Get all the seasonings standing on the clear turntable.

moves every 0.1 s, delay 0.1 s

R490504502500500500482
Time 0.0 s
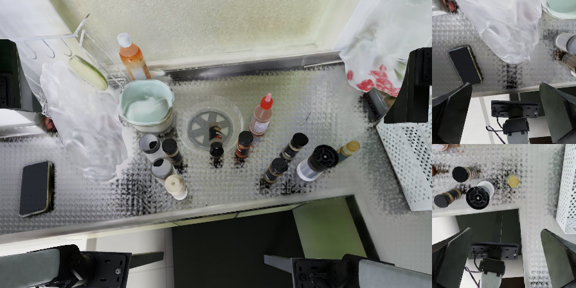C565 R586581302500587549600500500087 L407583308499589546600501501087

R480507504501499500482
R469511506502497501489
R462510506505496501500
R462507507508497501500
R461505508512496502500
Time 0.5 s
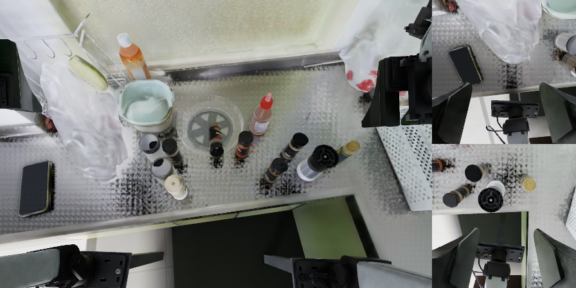C565 R575587303495589546600501507070 L407583308499589546600501501087

R461505510513494503500
R461505512514493503500
R459504514515492504500
R459504515515491504500
R458503516516491504500
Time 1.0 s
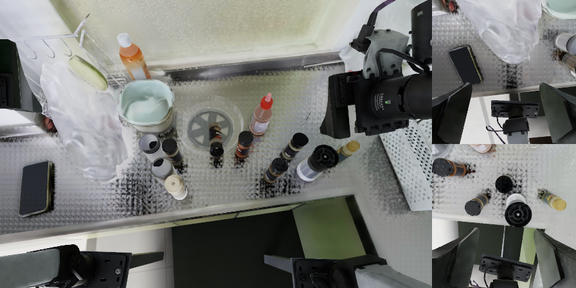C565 R559594305486584553598503522070 L407583308499589546600501501087

R458503517516491505500
R458503517516490505500
R458503517516491506500
R458503517517490506500
R457504517517490506500
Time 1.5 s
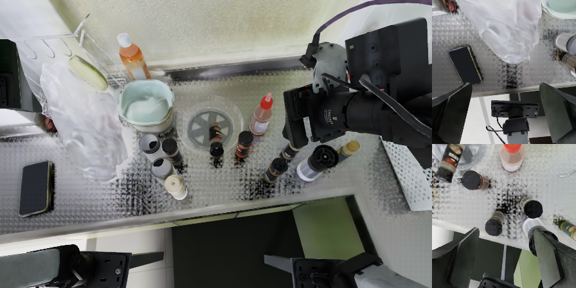C565 R542601309474577558592503538070 L407583308499589546600501501087

R458503517517490506500
R460505518516492506500
R463508519514493506500
R467510519512495505500
R473509518510496504500
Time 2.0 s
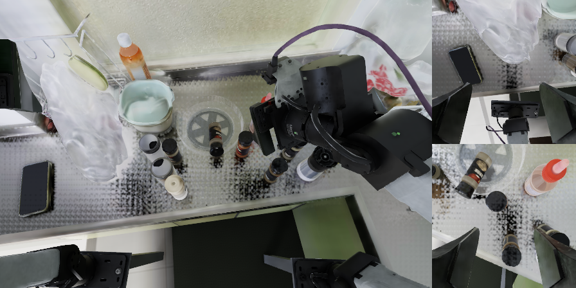C565 R528609312462568562586502551070 L407583308499589546600501501087

R480510515508498503500
R486509513507499502500
R490508511506500502500
R492508510505500501500
R492506508505500501500
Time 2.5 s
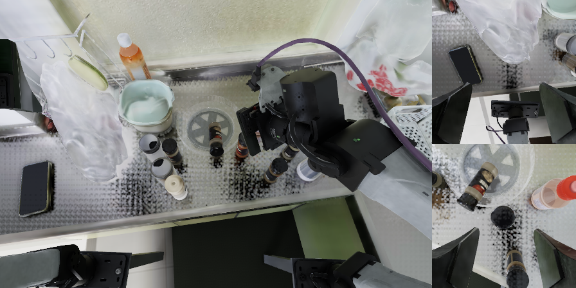C565 R523615315459565564585501553070 L407583308499589546600501501087

R492506508504500501500
R493506507504500501500
R494507506503500501500
R494506505503500501500
R494503505503500501500
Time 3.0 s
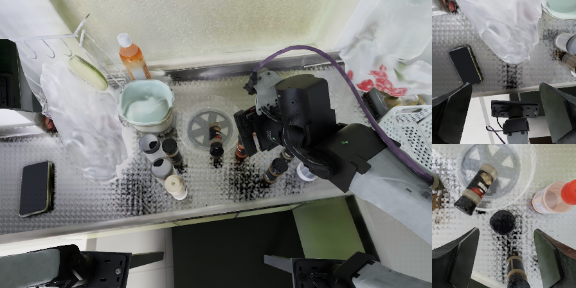C565 R522619316459564565585501553070 L407583308499589546600501501087

R495501505503500501500
R495499504503500500500
R496500503
R496500502
R496500503
R496500503
R496500503
R496500503
R496499503
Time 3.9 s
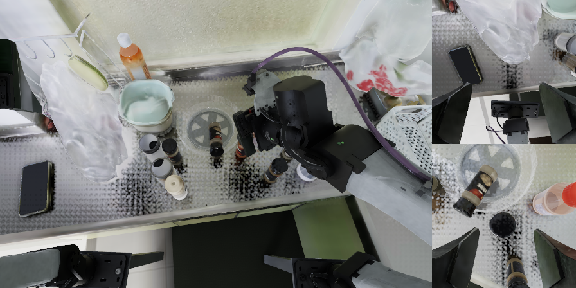C565 R521619317459563565585501553070 L407583308499589546600501501087

R497499502
R498500502
R498500502
R498500501
R498500501
R498500501
R498500501
R498500501
R498500501
R498500501
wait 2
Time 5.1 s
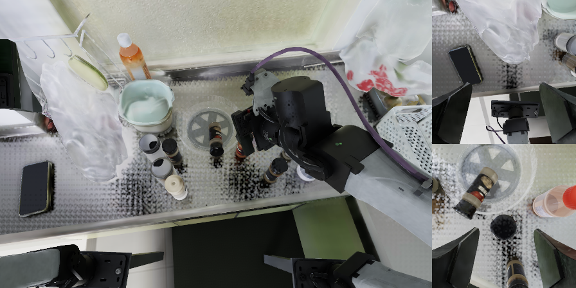C565 R521619317458563566585500553070 L407583308499589546600501501087

hold
hold
hold
hold
R498510500
R497519501
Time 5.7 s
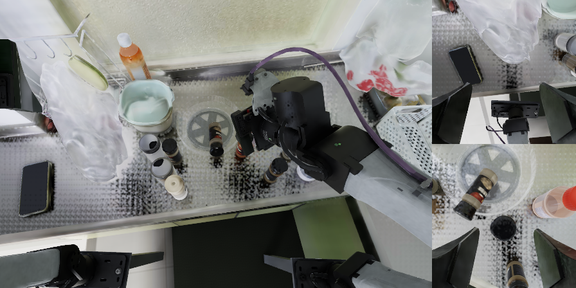C565 R520619317459562567585500553070 L407583308499589546600501501087

R495529503
R494531506500500501500
R493523509
R493514510502500503500
R494503509503500503460 L510504500500500500478
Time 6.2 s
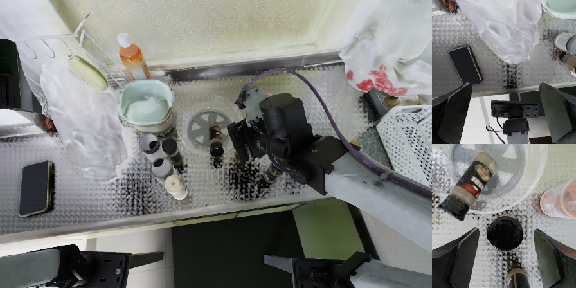C565 R520633317460565564584499554070 L407583308499589546600501501087

R495497507503500503460 L520507499501500500478
R497496504502500502469 L532511498504499500486
R498497503501500502485 L537508497508497501500
R498497502501500502485 L536503497512495501500
R499497502501500502485 L534501501516493501500
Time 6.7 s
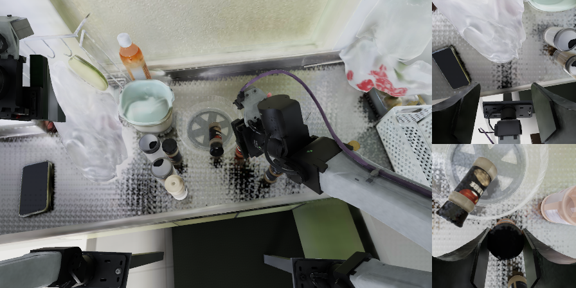C565 R519634319459564565584499554039 L420589307503590545600499496065

R499497502 L533503504518492501500
R499497502 L533505506519491501500
R499490502 L533503508522491500500
R499483501 L532501510525490499500
R499478501 L528498511525490499500
